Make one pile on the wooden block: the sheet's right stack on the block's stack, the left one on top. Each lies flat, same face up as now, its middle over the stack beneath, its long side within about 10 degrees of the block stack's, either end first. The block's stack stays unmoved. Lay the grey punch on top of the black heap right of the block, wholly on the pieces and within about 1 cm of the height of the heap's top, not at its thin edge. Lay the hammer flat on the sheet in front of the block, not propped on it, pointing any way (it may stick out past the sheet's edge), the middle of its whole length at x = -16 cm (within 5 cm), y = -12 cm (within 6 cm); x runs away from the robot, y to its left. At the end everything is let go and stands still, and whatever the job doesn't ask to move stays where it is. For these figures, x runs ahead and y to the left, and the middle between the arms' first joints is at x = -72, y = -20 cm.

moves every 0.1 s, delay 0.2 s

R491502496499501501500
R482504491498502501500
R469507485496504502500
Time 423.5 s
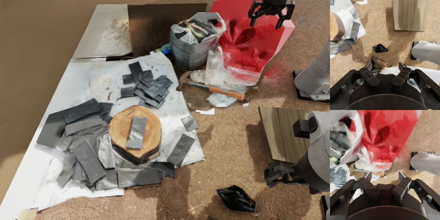C557 R599630431505600501599496484085e712541412 L574628281502600500599498484085e689541262

R459511479494506502500
R460512479495506501500
R458513478494506501500
R455513477494506501500
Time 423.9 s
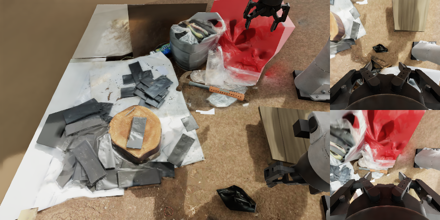C557 R592631428501600498598499482085e707539412 L574628281502600500599498484085e689541262

R452513476494507501500
R462511481495506500500
R461512480495506500500
R459512479494506501500
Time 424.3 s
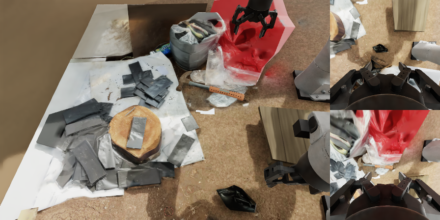C557 R581633422498600493597500477085e697536414 L574628281502600500599498484085e689541262

R454512476494507502500
R462511480495506501500
R461512480495506501500
R458513479494506501500
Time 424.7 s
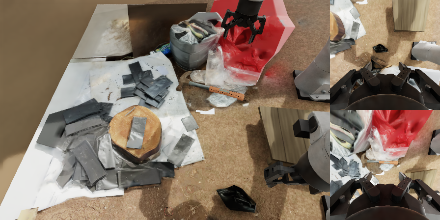C557 R570636417495599488596501472085e687534416 L574628281502600500599498484085e689541262

R453513476494507502500
R462512480495506501500
R460513479495506501488
R458513478494506501488
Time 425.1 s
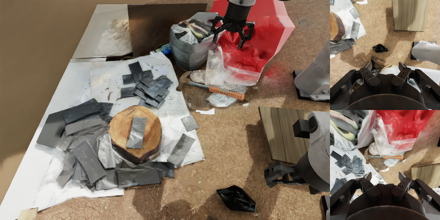C557 R560638412492598483595502468085e677533417 L574628281502600500599498484085e689541262

R453513476494507502491
R462512481495506501500
R460513480495506501490
R458514479494506502490
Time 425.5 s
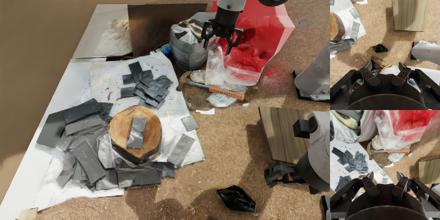C557 R549640407489597479593503463073e667534417 L574628281502600500599498484085e689541262

R453514476493507502493
R461512480495506502500
R459513479495506501491
R457513478494506502491
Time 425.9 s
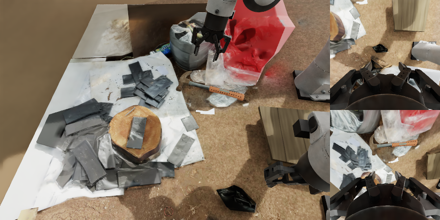C557 R539642402485596475591503459063e658536417 L574628281502600500599498484085e689541262

R452514476493507502490
R461513480495506502500
R459514480495506502490
R457514478494506502490
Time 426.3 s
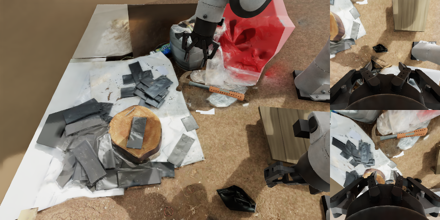C557 R529645397482594471589504454054e649539417 L574628281502600500599498484085e689541262

R452514476493507502491
R460512480494506502500
R458514479494506502490
R456514478494507502490
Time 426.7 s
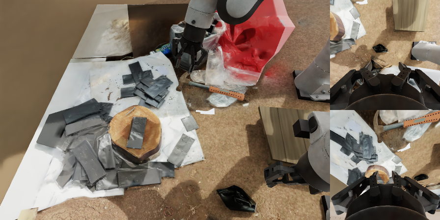C557 R518647392478592468587504450044e641542417 L574628281502600500599498484085e689541262

R451514476494507502493
R459513480495506502500
R457514479494506502500
R455515478494507502500
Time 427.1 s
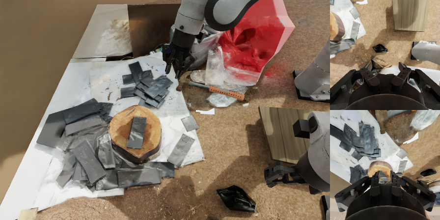C557 R508649387474590465584503446034e632547416 L574628281502600500599498484085e689541262

R451516477493507503500
R459514480494506502500
R458517480494506503500
R455519480493507503500
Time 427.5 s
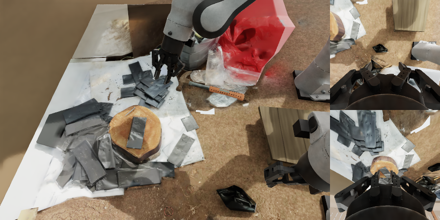C557 R497652382470588462581503442034e625553415 L574628281502600500599498484085e689541262

R451520478493508503500
R459518481494506502500
R458521481494506502500
R456523482494506502500
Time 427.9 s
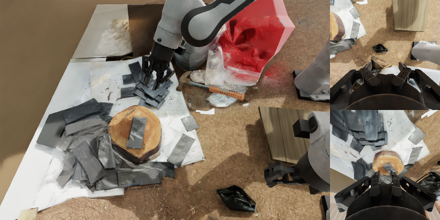C557 R487655378466585459578502438034e617561414 L574628281502600500599498484085e689541262

R454525482494506503500
R461522484495505502500
R465523486497504502500
R469521488497503501500
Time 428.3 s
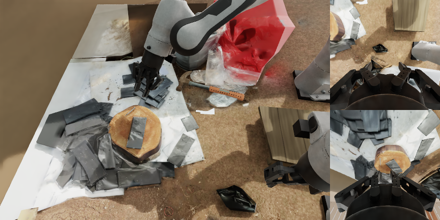C557 R478660374463583458576501435034e610570413 L574628281502600500599498484085e689541262

R471520490498502501500
R474518492
R479517493
R483516494
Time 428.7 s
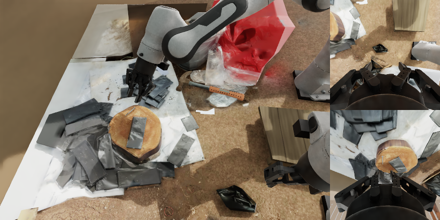C557 R471665371461581456575500434034e605578411 L574628281502600500599498484085e689541262

R486514495
R488514496
R489513496
R490514497
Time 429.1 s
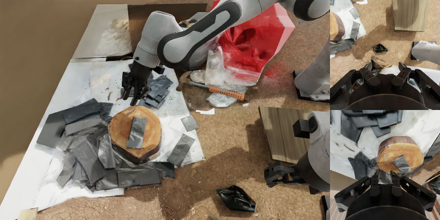C557 R467668370460580456575501433034e603584411 L574628281502600500599498484085e689541262

R492512497
R494511497
R496509497
R497507498
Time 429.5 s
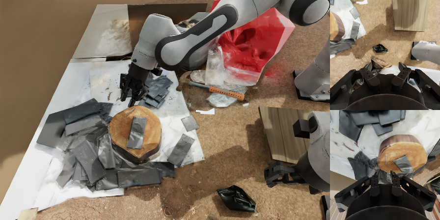C557 R465670370460580456574501433034e601588410 L574628281502600500599498484085e689541262

R498506498
R499506498
R499506498
R499505499
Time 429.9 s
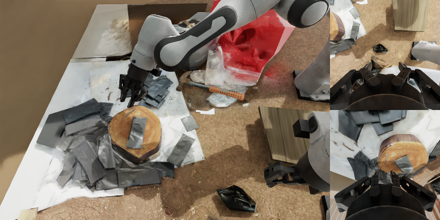C557 R464671370460580456575500433034e601589410 L574628281502600500599498484085e689541262

R499503500
hold
hold
hold
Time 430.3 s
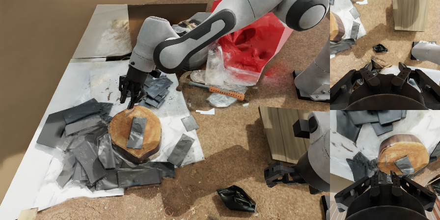C557 R464672369461581456574500433034e600591409 L574628281502600500599498484085e689541262

hold
hold
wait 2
R501505498500500500489
R500510497500501500489
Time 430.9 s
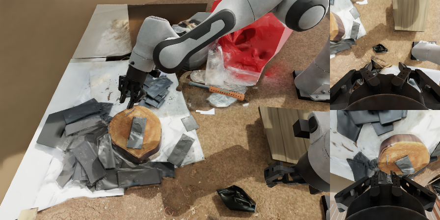C557 R463672369461581456574500433034e600591409 L574628281502600500599498484085e689541262

R500515495500501500491
R499518494
R499519496
R498519498
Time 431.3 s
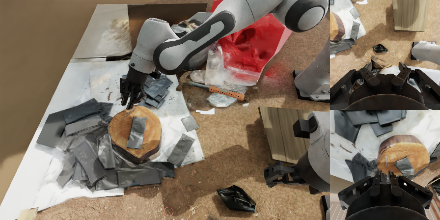C557 R464675369462582456574499433023e600592409 L574628281502600500599498484085e689541262

R498517500
R497515500500502503500
R497512500500501503500
R497511499500501504500
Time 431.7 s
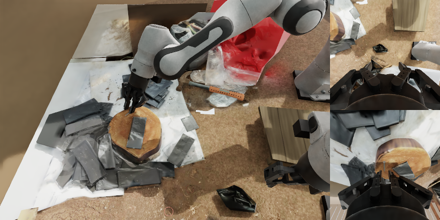C557 R465680368464582457574498433023e600594409 L574628281502600500599498484085e689541262

R497507499500501504500
R497506498500501504500
R498506498500500504500
R498508498500500504500
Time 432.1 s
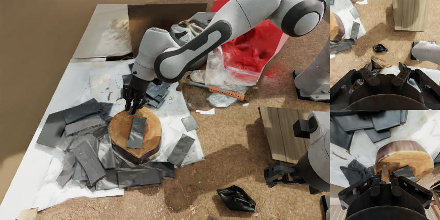C557 R466683369463583457574498433023e599596408 L574628281502600500599498484085e689541262

R498510498500500503500
R498511498500500503500
R498511498500500503500
R498511498500500503477
R498511498500500503477
R499510498500500503480
R500510496499499503489
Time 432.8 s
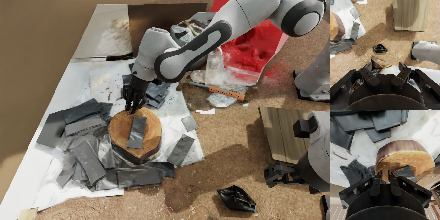C557 R465683369463582457573498432015e599596408 L574628281502600500599498484085e689541262

R501510496499499502495
R501510496499499502495
R501510497499499502495
R501510497
R501510497
R501510497
R501510497
R501510497
R502503499
R502496501
R503484509499503502495
R505473517499507502495
R509468530499514502495
R514466540499521501495
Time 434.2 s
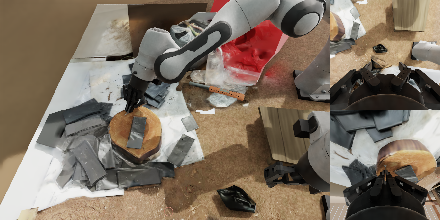C557 R464683370461582458573500431005e599595409 L574628281502600500599498484085e689541262

R517472535500518500495
R522481539500520499495
R524488543500522499495
R523492536500519499495
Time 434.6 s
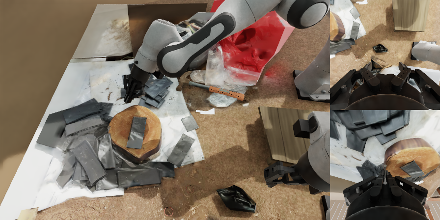C557 R464676378453581464561501421005e601588410 L574628281502600500599498484085e689541262

R524495540500520499495
R524496543500522499495
R522495536500519500495
R523495539500521500495
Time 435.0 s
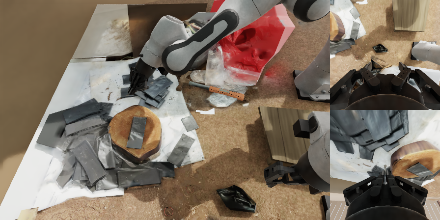C557 R466676389448581473546500411005e604582410 L574628281502600500599498484085e689541262

R523495542500523500495
R521494536500519500495
R522497538500521500495
R522500541499523500495
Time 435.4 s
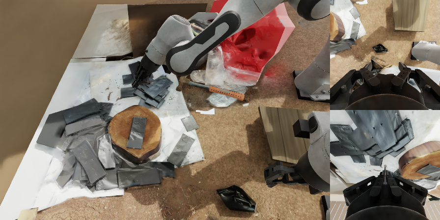C557 R469678400444581484528500404005e605579408 L574628281502600500599498484085e689541262

R520500535499520501495
R520507534499517501495
R518512531500514501495
R517515530500512501495
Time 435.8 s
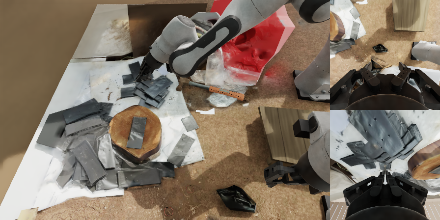C557 R472680410443582494510500401005e606579406 L574628281502600500599498484085e689541262

R513517524500509501495
R510517517500506501495
R507516513500504502495
R505513510500504502495
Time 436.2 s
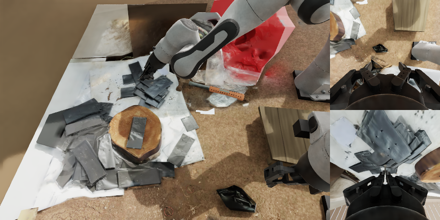C557 R476685416443582499502500400005e605580406 L574628281502600500599498484085e689541262

R503510509500503502495
R502504508500503502495
R501503507499503503495
R500502507499502503495
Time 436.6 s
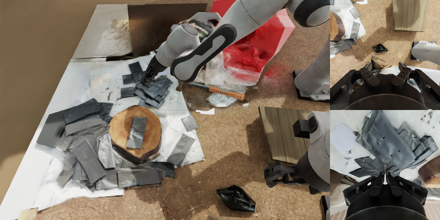C557 R477691417444583500500501400005e604582406 L574628281502600500599498484085e689541262

R500504507499502503495
R499505508500502502495
R499503508
R498500507
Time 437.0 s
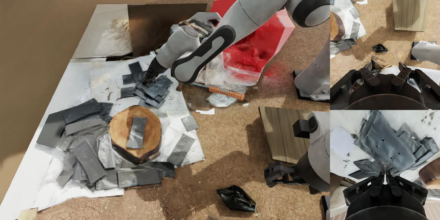C557 R477693417443582500499500400005e604583407 L574628281502600500599498484085e689541262

R498498507500501503495
R498498507500501503495
R498498507500501503495
R499499507
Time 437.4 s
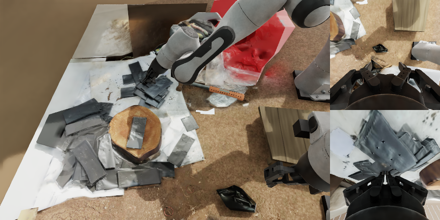C557 R477693417443582500499500400005e603583407 L574628281502600500599498484085e689541262

R499499505
R500499502
hold
hold
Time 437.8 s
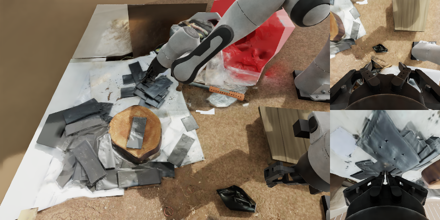C557 R477693419442581501498500400005e603584408 L574628281502600500599498484085e689541262

hold
hold
hold
hold
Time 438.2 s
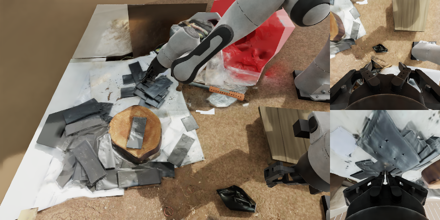C557 R477693419441581501498500400005e603584409 L574628281502600500599498484085e689541262

hold
R500499500500500500514
R500499500500500500511
R500499500500500500510 L496504508500499500500
R500498500 L492507515500497500500
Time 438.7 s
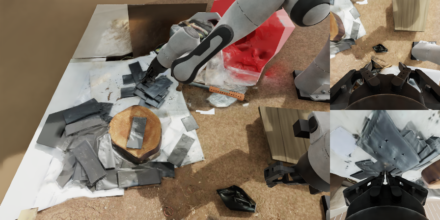C557 R477693419441581501498500400010e603584409 L574628281502600500599498484085e689541262

R500492500 L485513528500495500500
R500485500 L479518538500494500500
R501484500 L481517535500495499500
R504477500 L479518537500494499500
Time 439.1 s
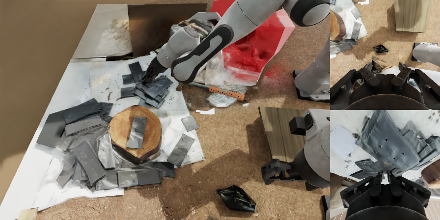C557 R477693419441581501498500400016e603583409 L572629284501600499599499486085e687540263

R507472499 L476518539501493499500
R511468498 L474519542501492499500
R520467496501496495500 L473520545501492499500
R528467495502492492500 L472521546501492499500
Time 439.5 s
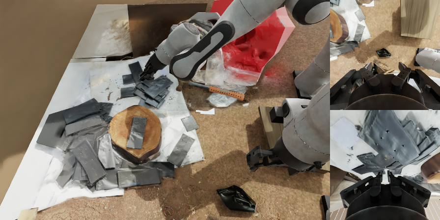C557 R474687420439579501499500400016e604581408 L567634293501600499600499490085e679537265

R533467495503488491500 L472522547501492499500
R539469495504485490500 L472522547501492498500
R544471496505484490500 L472523548501491498500
R548474496505483489500 L472523548501491498500
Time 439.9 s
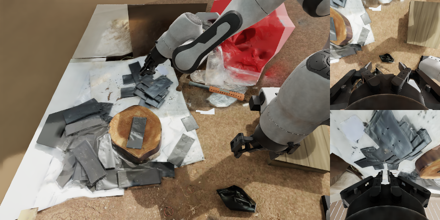C557 R476677418440580499506503400016e608574408 L561639305500600499600500497085e667534268

R551477496505483489500 L472523548501491499500
R553479496505483489500 L471523548501492499500
R553481497505483490500 L471523547501492499500
R554482496505483490500 L470523546500492500500
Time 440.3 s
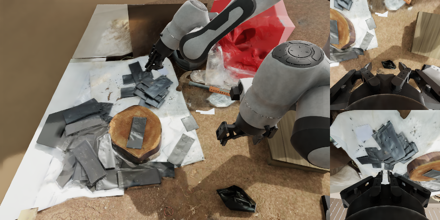C557 R484669417445583495521508403016e615564409 L555645317501600499600499504085e654534272

R555482496505483490500 L470524546500492500500
R555482495505483490500 L470524546499492500500
R555482496505483490500 L470524546499492500500
R555482496506483490500 L470524546499493500500
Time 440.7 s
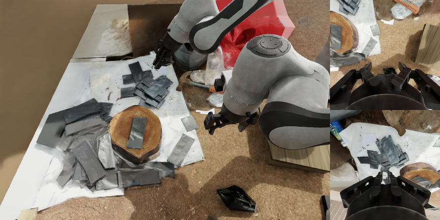C557 R493664415451587491537512408016e622556411 L548650329501600500599499512085e642535276

R555483498506483490500 L469524547500493500500
R556483499506483490500 L469526547500492500500
R556483500505483490500 L469527546500492500500
R556483500505483490500 L470528546500492500500
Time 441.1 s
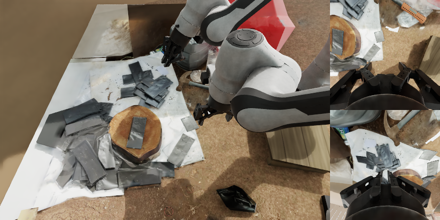C557 R503658413458590489553514416016e630549413 L542656341501600500598499518085e629539281

R556484502506484491500 L471530545500492501500
R556484503506484491500 L471532544500492501500
R557486504506484491500 L471533543500492501500
R558486505506483491500 L472537539500492501500
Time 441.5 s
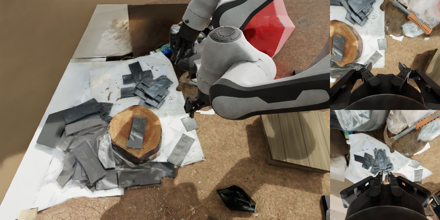C557 R513653412465593487567515427016e639544414 L536662352501600500597499525085e618545286

R559486507506483490500 L472541537499492501500
R556487508506484491500 L474541532499493501500
R559486510507483491500 L478543526499494501500
R563485512507481490500 L482544520500494502500
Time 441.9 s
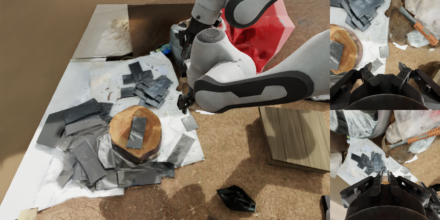C557 R524649412472595487579515441016e647539416 L531671362502600500595498532085e608552292

R556489512506485491500 L485535514500495502500
R557488514506485491500 L488530509500497502500
R560489516507483491500 L490525507
R553492515506486492500 L491518506
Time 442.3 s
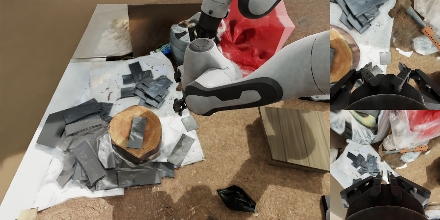C557 R535644413480597488589513456016e656536418 L528683367502600500593498536085e602560297

R556490515506485492500 L492512505
R558490516507483492500 L493507505
R553492515506485492500 L493504505
R551492515506487493500 L493503505
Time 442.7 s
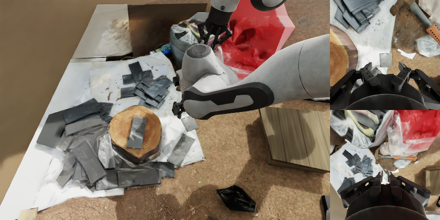C557 R546641416487599491596510472016e665534419 L527687367502600500593498536085e600562298

R548493515506488493500 L493503504
R546494514506489493500 L495504504
R542495513505491494500 L496504503
R535497512504493495500 L498503502
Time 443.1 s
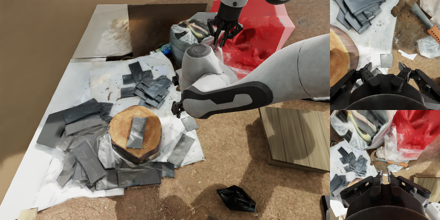C557 R555638418492600495599507487016e672534421 L526687368501600500593499537085e600563298

R532499512503495495500
R530500511503495495500
R530500511504496495500
R529500511504496495500
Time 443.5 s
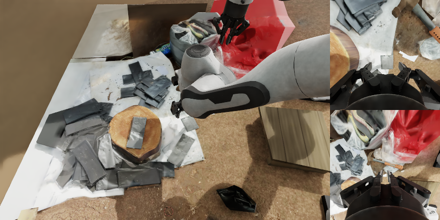C557 R561636419495600496600505495016e677533421 L525689369500600500593500537085e599564299

R529500511504496495500
R529500511503496495500
R526500510503497496500
R523501510503499496500
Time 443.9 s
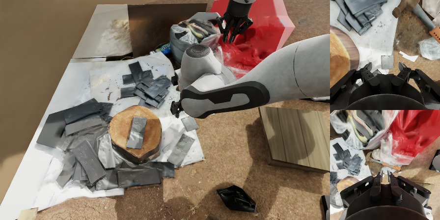C557 R564635420497600498600503500016e679533422 L525688369500600500593500537085e599564299

R521502509503500496500
R520503509503500496500
R519503509502500497500
R518503509502501497500
